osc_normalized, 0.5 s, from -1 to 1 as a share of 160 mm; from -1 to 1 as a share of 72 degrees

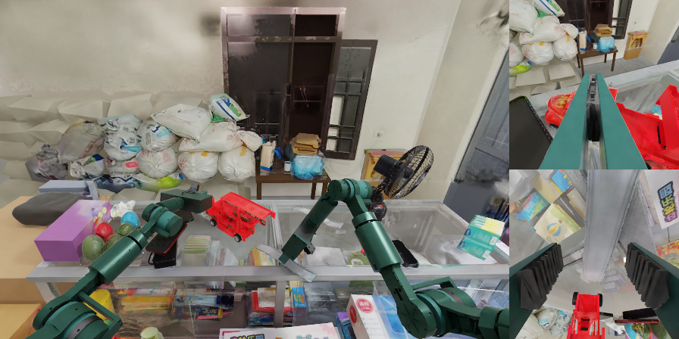R 621 -111 43, 25 30 -92, -83 56 -4, 57. L 855 192 112, 89 -29 -35, -31 -95 0, 0. Base. Camera 46 -1 614, 90 0 -44, 0 -100 0

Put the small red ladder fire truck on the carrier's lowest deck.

[0.026, -0.461, 0.139, -0.151, -0.218, 0.574, -0.51, 0.000, 0.000, 0.000, 0.000, 0.000, 0.000, 1.00, 0.000, 0.000, 0.000]
